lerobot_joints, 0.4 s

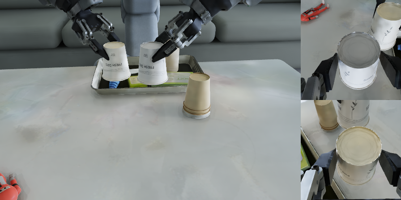R joints -25 31 -50 100 50 -8 -6, 442 -79 158, 44 63 -64, 82 -58 0, 56. L joints 23 -55 26 -72 -20 9 56, 501 18 177, 7 -76 -65, -100 -9 0, 56. Camera 1055 -10 383, -86 3 -51, 4 100 -1
{"right_j1.pos": -25.3, "right_j2.pos": 30.9, "right_j3.pos": -50.0, "right_j4.pos": 99.7, "right_j5.pos": 50.2, "right_j6.pos": -8.2, "right_j7.pos": -6.3, "right_grip.pos": 56, "left_j1.pos": 22.9, "left_j2.pos": -54.6, "left_j3.pos": 26.1, "left_j4.pos": -72.2, "left_j5.pos": -20.1, "left_j6.pos": 9.0, "left_j7.pos": 55.9, "left_grip.pos": 56}

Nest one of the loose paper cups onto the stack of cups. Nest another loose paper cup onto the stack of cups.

{"right_j1.pos": -24.1, "right_j2.pos": 30.8, "right_j3.pos": -49.2, "right_j4.pos": 102.5, "right_j5.pos": 51.3, "right_j6.pos": -11.2, "right_j7.pos": -4.8, "right_grip.pos": 54, "left_j1.pos": 25.5, "left_j2.pos": -48.6, "left_j3.pos": 21.9, "left_j4.pos": -74.5, "left_j5.pos": -20.8, "left_j6.pos": 5.9, "left_j7.pos": 60.2, "left_grip.pos": 54}
